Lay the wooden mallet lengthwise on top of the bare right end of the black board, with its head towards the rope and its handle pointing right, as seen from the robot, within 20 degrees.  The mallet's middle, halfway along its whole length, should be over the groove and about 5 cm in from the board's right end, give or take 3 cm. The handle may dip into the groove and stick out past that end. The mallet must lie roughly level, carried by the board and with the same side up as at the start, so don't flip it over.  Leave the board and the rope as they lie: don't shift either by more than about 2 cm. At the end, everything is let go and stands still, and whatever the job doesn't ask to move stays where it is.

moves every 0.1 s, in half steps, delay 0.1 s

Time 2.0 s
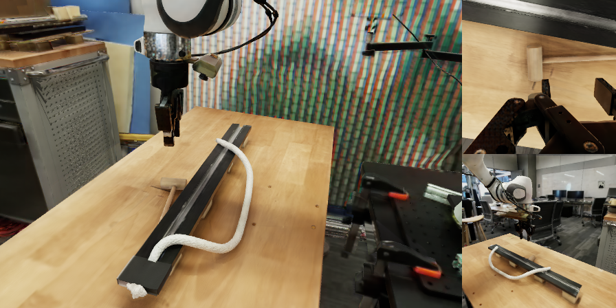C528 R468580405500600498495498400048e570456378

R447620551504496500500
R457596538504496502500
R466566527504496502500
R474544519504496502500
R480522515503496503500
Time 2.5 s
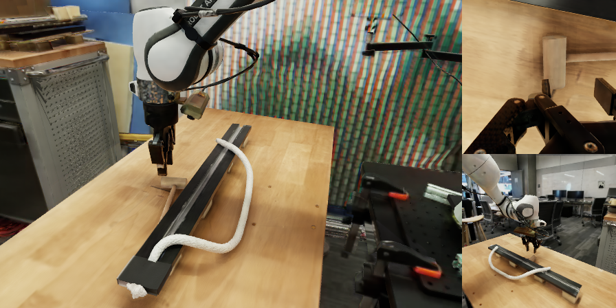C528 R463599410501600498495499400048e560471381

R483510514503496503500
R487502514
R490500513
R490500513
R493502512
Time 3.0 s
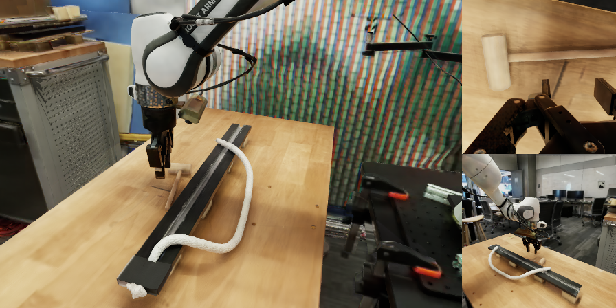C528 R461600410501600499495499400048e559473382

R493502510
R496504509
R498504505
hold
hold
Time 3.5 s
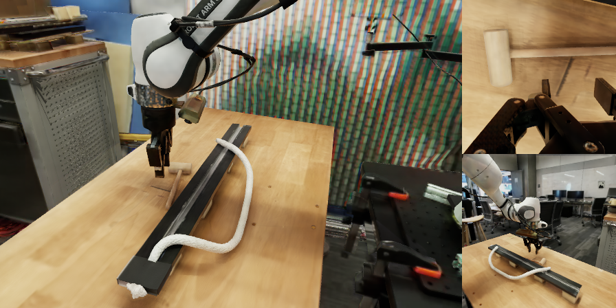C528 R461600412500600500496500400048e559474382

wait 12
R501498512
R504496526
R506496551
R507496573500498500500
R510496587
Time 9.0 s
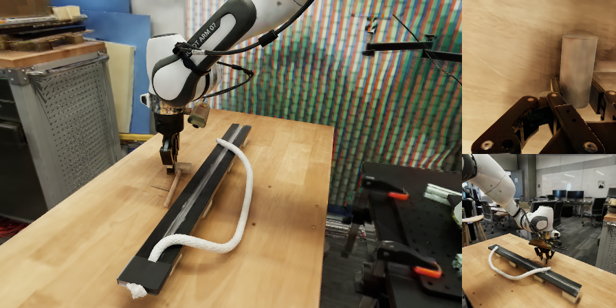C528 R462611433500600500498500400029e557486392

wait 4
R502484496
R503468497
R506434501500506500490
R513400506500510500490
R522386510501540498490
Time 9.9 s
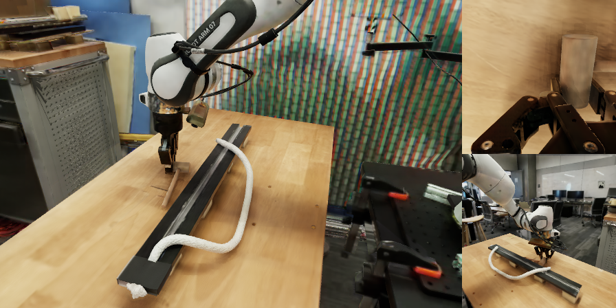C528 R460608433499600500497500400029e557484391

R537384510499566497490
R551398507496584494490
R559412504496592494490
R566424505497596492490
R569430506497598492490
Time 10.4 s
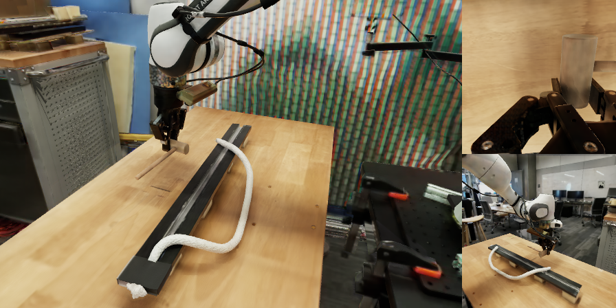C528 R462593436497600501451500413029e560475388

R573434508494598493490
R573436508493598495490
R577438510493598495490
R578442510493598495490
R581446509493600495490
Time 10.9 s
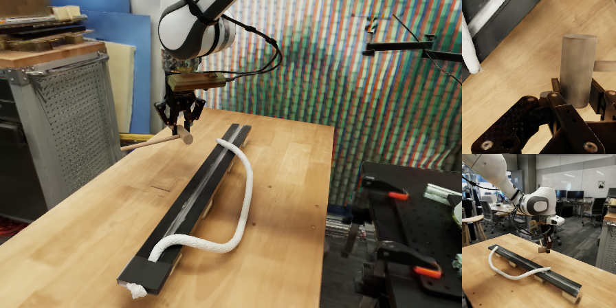C528 R470586441498600502410499457029e563467384

R582450507493600495490
R582454507493600495490
R580458507495600496490
R580462507495598498490
R580466507495598498490
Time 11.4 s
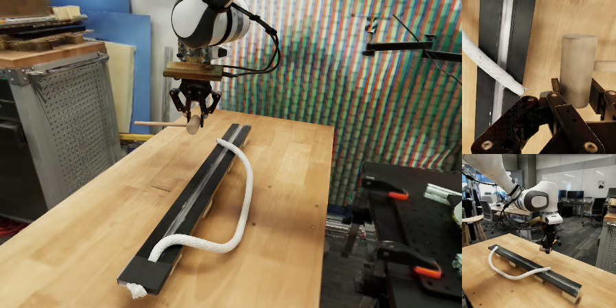C528 R480581446499600503402499518029e566461381

R579470508494598499490
R579474508494600499490
R577478510494600499490
R575482509495598502490
R571488507495598502490
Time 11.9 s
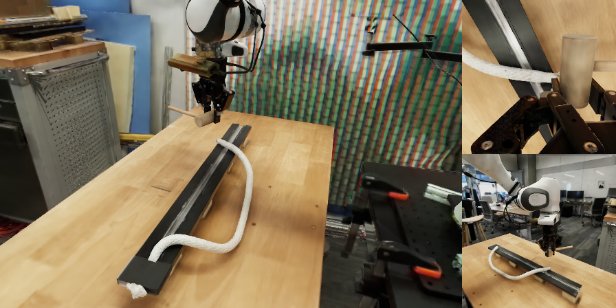C528 R491579451501600502430499572029e568458378

R569492506495598502490
R567498507495600502490
R564502508497600503490
R560510509497598503490
R557520510497598503490
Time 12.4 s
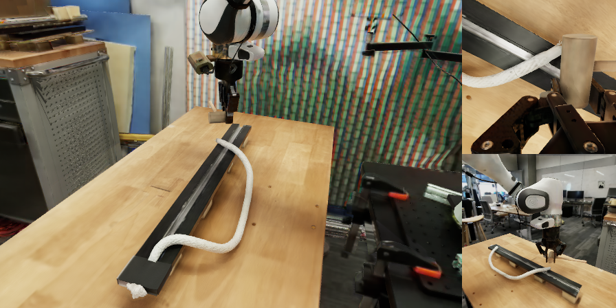C528 R502582456501600501491499600029e568457377

R551538507497580501490
R546556509497562501490
R534562506498538499490
R523562503500520500490
R513548501499510502490
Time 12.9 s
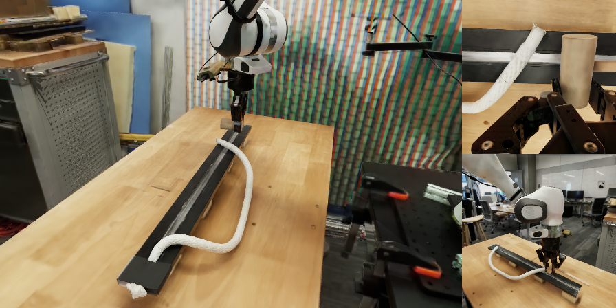C528 R509591458501600501521499598029e566459376

R505534498497506503490
R502520496497504503490
R499508497494502504490
R497500497496502505490
R495496496494502504490
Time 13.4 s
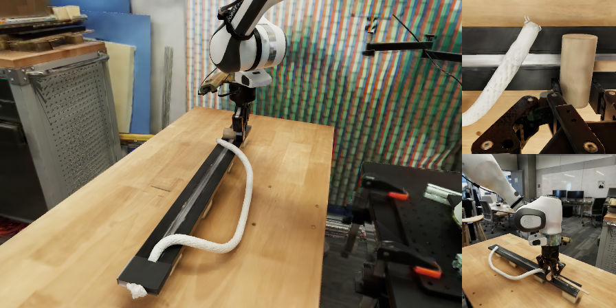C528 R510596458502600502523498597029e564463377

R495496496494502504490
R497496497494502504490
R497496497494502504490
R498496495
R500496496
R500496496
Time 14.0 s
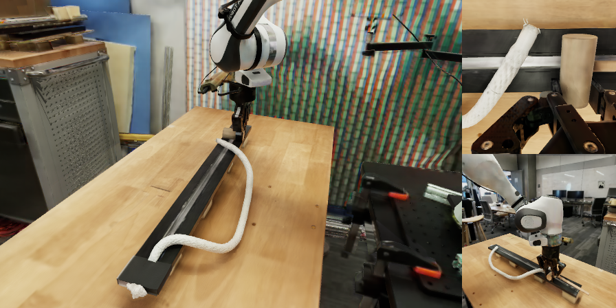C528 R510597458500600501525499597029e564463378

R500496496
R500496496
R500496496
R500496496
R500496496
R500496496
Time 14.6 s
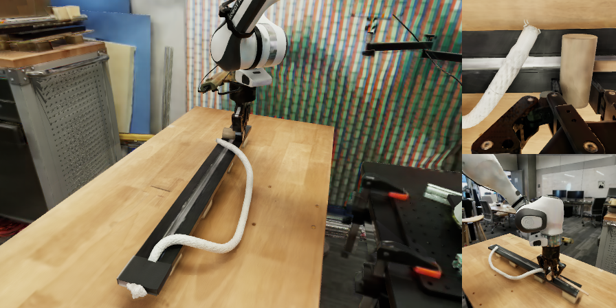C528 R509596458500600500525500597029e565462379

R502496496
R501496498
hold
hold
hold
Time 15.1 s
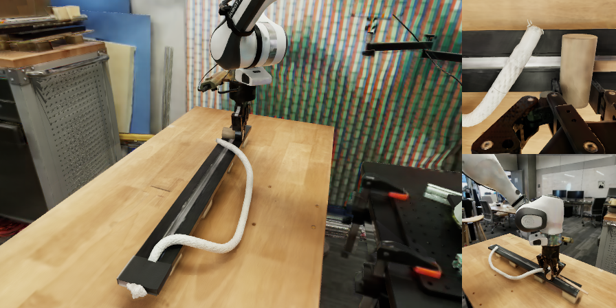C528 R509596457500600499524501597029e565462379

hold
R504504502
R504508502
R504508502503500499514
R504506502503500499514
R504494502503500499520
R504482502503500499515
R504452502503500499521
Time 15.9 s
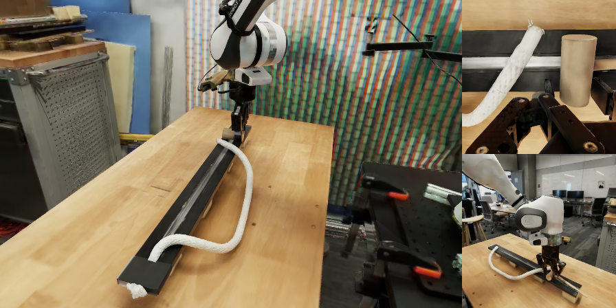C528 R509595457500600499524501597049e566461378

R504426500501500498514
R505402498501500498533
R507388494501502498525
R510394493500504500518
R511406490500506500510
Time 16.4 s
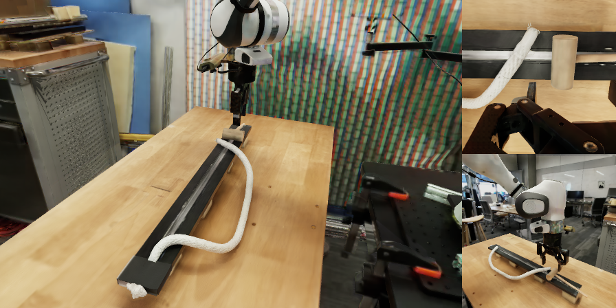C528 R508579459500600500521500598081e570455376

R514442489501506498500
R513472490501506498500
R513496490502506496500
R511506494502506496500
R511508496502506496500
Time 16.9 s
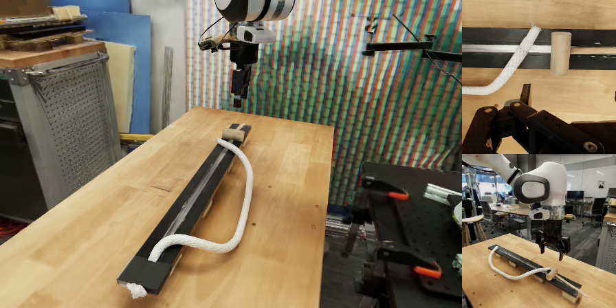C528 R509571458499600499522501598083e575450375

R508504497502506496500
R505502498
hold
hold
hold
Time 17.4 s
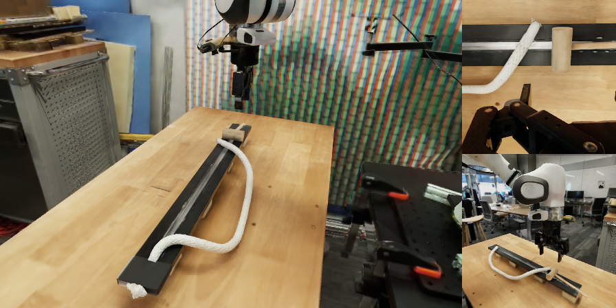C528 R509572457500600499524501597083e575450375

hold
hold
hold
hold
hold
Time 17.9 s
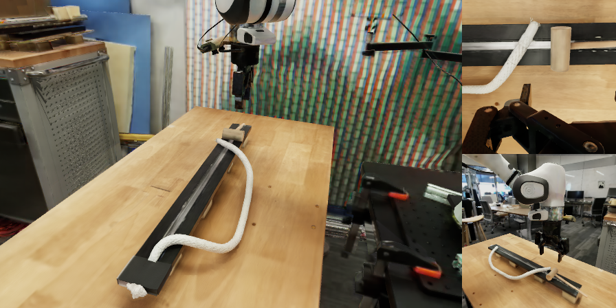C528 R510572458500600500525500597083e575450374

hold
hold
hold
hold
hold
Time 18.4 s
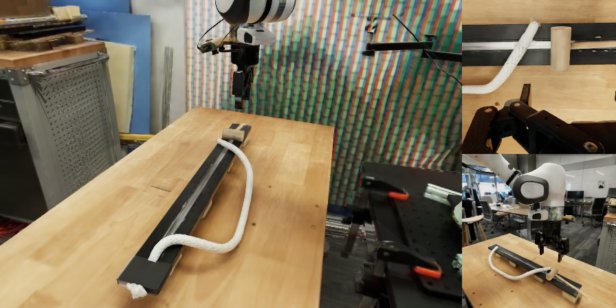C528 R510572458500600500525500597083e575450374

hold
hold
hold
hold
hold
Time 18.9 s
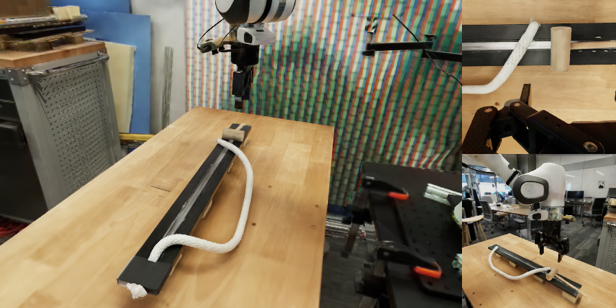C528 R510572458500600500524500597083e575450374

done
